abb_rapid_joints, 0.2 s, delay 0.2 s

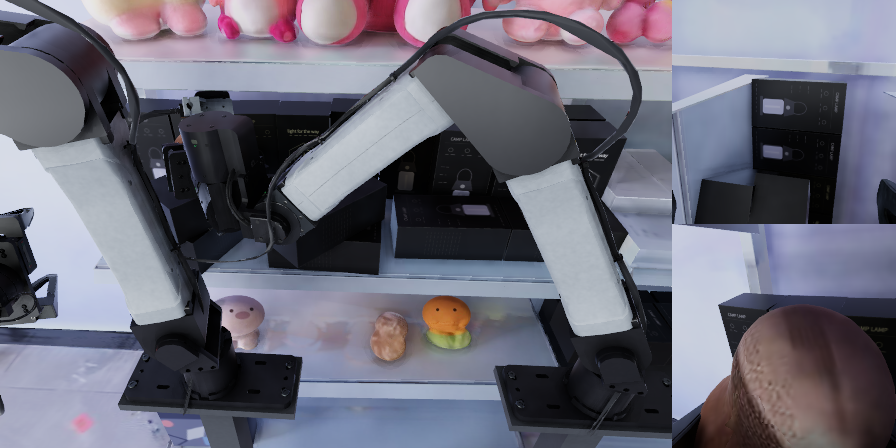R joints 77 122 77 41 49 9, 250 286 209, 89 46 -5, 46 -89 -9, 65. L joints 102 97 43 -45 78 9, 114 486 123, 96 17 -21, 20 5 98, 98. Camera -315 60 499, 80 4 -59, 6 -100 0
T_ROB_R: MoveAbsJ [77.0,122.0,76.7,40.9,49.4,8.6], vmax, fine, tool0;
T_ROB_R: g_MoveTo 64.9;
T_ROB_L: MoveAbsJ [102.1,96.9,43.2,-45.2,77.9,8.5], vmax, fine, tool0;
T_ROB_L: g_MoveTo 97.8;

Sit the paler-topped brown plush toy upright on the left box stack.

T_ROB_R: MoveAbsJ [72.7,129.4,85.2,40.2,45.2,6.8], vmax, fine, tool0;
T_ROB_R: g_MoveTo 40.1;
T_ROB_L: g_MoveTo 98.1;
